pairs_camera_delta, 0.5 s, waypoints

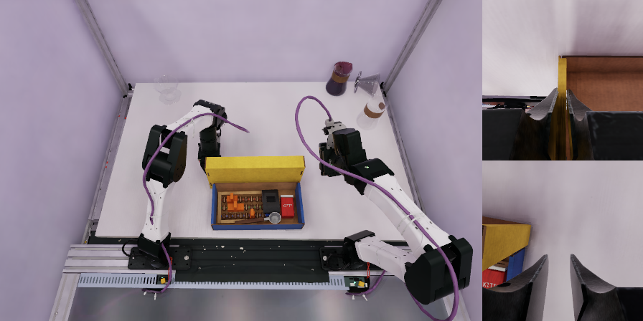R 272 12 930, -11 -23 97, 98 -16 8, 23. L -110 52 1033, 1 75 66, 100 -1 0, 9. Camera 966, -2 -49 -87

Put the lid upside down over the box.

R: position x=+1 y=+1 z=+1 rotation rx=-0.9 ry=-1.9 rz=+2.5 grip=+1 | L: position x=+2 y=-1 z=-3 rotation rx=+0.2 ry=+0.0 rz=+0.0 grip=+21
